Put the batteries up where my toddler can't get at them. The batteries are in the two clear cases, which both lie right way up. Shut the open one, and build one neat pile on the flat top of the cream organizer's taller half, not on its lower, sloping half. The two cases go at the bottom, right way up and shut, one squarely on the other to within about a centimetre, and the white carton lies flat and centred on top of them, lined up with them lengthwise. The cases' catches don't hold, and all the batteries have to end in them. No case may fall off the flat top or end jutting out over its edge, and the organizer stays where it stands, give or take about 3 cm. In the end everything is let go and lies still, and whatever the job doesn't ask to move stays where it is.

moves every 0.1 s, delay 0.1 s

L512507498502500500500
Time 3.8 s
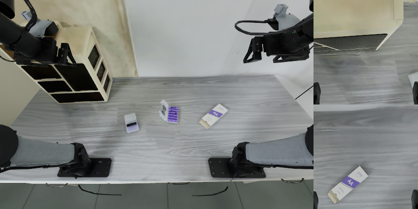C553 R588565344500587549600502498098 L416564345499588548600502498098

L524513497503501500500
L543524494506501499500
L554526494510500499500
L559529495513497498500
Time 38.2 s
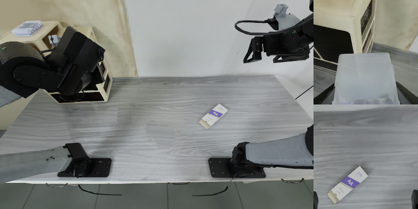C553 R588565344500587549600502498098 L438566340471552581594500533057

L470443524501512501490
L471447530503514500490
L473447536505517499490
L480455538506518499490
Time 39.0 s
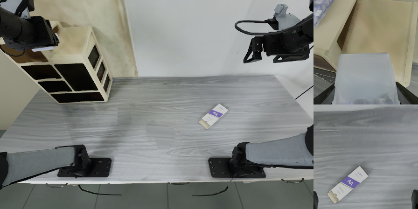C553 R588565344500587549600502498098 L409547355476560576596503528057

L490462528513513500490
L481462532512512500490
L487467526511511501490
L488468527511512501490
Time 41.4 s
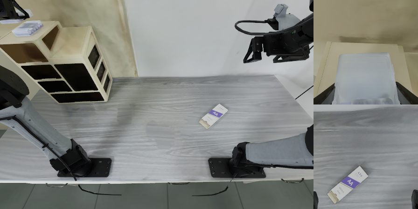C553 R588565344500587549600502498098 L376538383495557582600498508057

L505480506508504502490
L505481506508504502490
L505481506508504502490
L504481507508504502490
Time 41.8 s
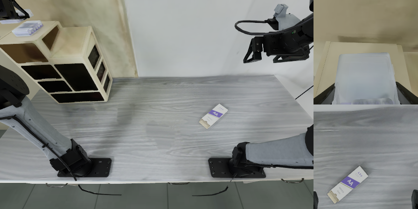C553 R588565344500587549600502498098 L377538383495557582600498507057

L504481507508504502490
L504481507508504502490
L504482506508504502490
L504482506508503502490
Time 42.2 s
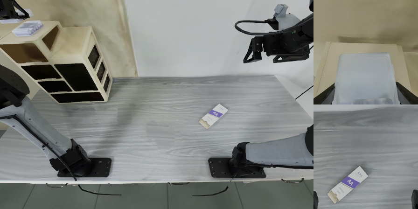C553 R588565344500587549600502498098 L377538383496557582600498507057

L504482506508503502490
L505482507508503502490
L504482506508503502490
L504482506508503502490
L504482506508503502490
L505482507508504502490
L505482507508504502490
L504483506508503502490
L503483506508503502490
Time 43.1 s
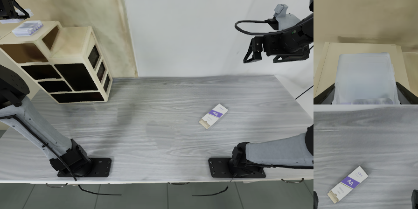C553 R588565344500587549600502498098 L377538383496557582600497506057

L503483506508503502490
L503482505508503502490
L503482505508502503490
L503482505508502503490
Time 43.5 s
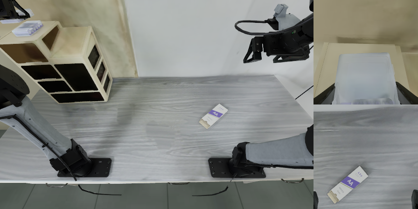C553 R588565344500587549600502498098 L377538383497556583600497506057

L503482505508502503490
L503480504508502503490
L503479504508502503490
L504479503508502503490
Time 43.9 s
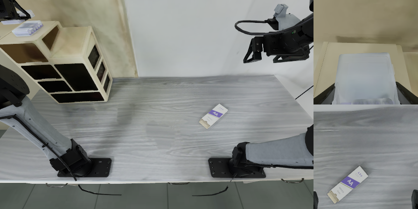C553 R588565344500587549600502498098 L377539384497557582600497506057

L504485504507502503490
L504492505506502503490
L505497505506502503490
L505494504506502504490
L505490503506502504490
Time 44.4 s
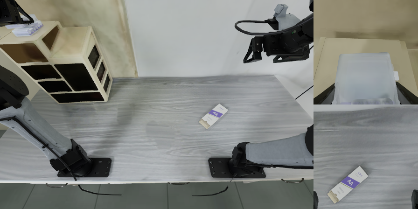C553 R588565344500587549600502498098 L376543384498558582600496506057

L504493503505501503490
L504496503505501503490
L504498502504501502490
L505500502503501501490
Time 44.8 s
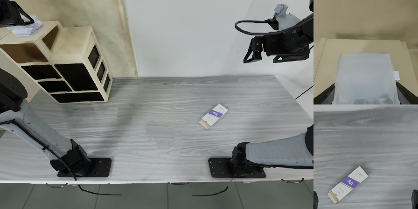C553 R588565344500587549600502498098 L376543385497555583600498505057

L505503502
L505503502
L505502502
L505502502
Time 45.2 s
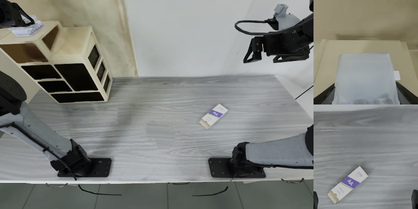C553 R588565344500587549600502498098 L376543385496554584600500505057

L505502502
L505502502
L505502502
L505502502
L505502502
L505502502
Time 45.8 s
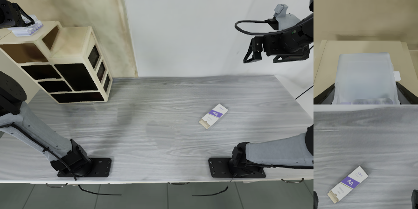C553 R588565344500587549600502498098 L376543385496553585600500505057

L505502501
L504502500
L504502499
L504502499
